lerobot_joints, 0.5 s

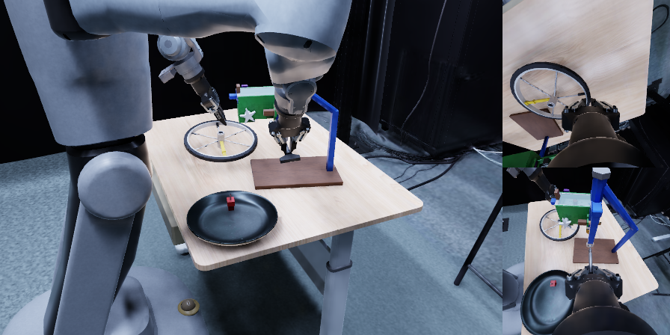R joints 35 35 -91 115 66 -32 -9, 410 -66 139, 22 46 -86, 95 -30 8, 12. L joints 116 34 -29 -118 81 4 19, 384 335 61, 46 -10 -88, 40 91 11, 14. Camera -24 -905 628, 33 81 -49, 93 -38 -1
{"right_j1.pos": 35.2, "right_j2.pos": 35.5, "right_j3.pos": -90.6, "right_j4.pos": 115.3, "right_j5.pos": 65.9, "right_j6.pos": -32.0, "right_j7.pos": -8.5, "right_grip.pos": 12, "left_j1.pos": 115.7, "left_j2.pos": 33.6, "left_j3.pos": -29.3, "left_j4.pos": -117.5, "left_j5.pos": 81.0, "left_j6.pos": 3.9, "left_j7.pos": 18.9, "left_grip.pos": 14}

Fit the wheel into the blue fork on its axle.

{"right_j1.pos": 39.6, "right_j2.pos": 37.2, "right_j3.pos": -95.8, "right_j4.pos": 115.4, "right_j5.pos": 68.4, "right_j6.pos": -29.3, "right_j7.pos": -7.1, "right_grip.pos": 0, "left_j1.pos": 120.7, "left_j2.pos": 36.5, "left_j3.pos": -34.3, "left_j4.pos": -123.9, "left_j5.pos": 77.2, "left_j6.pos": 5.5, "left_j7.pos": 24.1, "left_grip.pos": 0}
